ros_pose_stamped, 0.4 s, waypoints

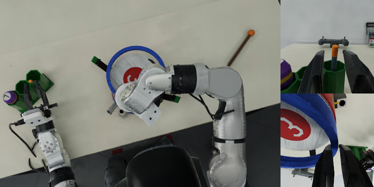R 254 42 177, 27 23 -93, -67 75 0, 9. L 356 279 121, 97 6 25, 6 -100 0, 25. Camera 86 30 932, 21 -5 -98, -24 -97 0
right_pose: {position: {x: 0.2539, y: 0.0424, z: 0.1771}, orientation: {x: -0.351, y: 0.919, z: 0.063, w: 0.169}}
right_gripper: {position: 0.0089}
left_pose: {position: {x: 0.3557, y: 0.2787, z: 0.1214}, orientation: {x: -0.613, y: -0.019, z: -0.789, w: 0.024}}
left_gripper: {position: 0.0248}

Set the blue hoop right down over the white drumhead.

right_pose: {position: {x: 0.2557, y: 0.0466, z: 0.1723}, orientation: {x: -0.349, y: 0.919, z: 0.067, w: 0.171}}
right_gripper: {position: 0.0000}
left_pose: {position: {x: 0.3557, y: 0.2785, z: 0.1213}, orientation: {x: -0.613, y: -0.018, z: -0.789, w: 0.023}}
left_gripper: {position: 0.0258}
